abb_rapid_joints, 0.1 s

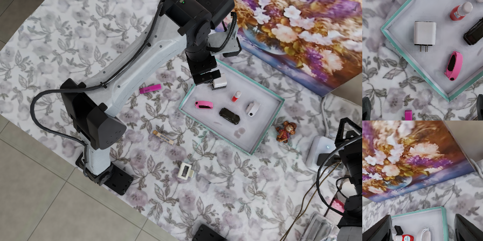R joints -20 88 66 -11 -39 24, 443 -278 249, 83 37 -42, 1 -76 -65, 58. L joints -12 118 120 -79 7 30, 427 116 199, 19 -17 -97, -68 -73 0, 98. Camera 161 21 769, 16 11 -98, 53 -85 -1
T_ROB_R: MoveAbsJ [-19.9,87.7,65.9,-10.6,-39.2,23.8], vmax, fine, tool0;
T_ROB_R: g_MoveTo 57.9;
T_ROB_L: MoveAbsJ [-12.0,118.3,120.4,-79.2,7.4,29.9], vmax, fine, tool0;
T_ROB_L: g_MoveTo 97.7;

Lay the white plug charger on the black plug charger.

Stop;
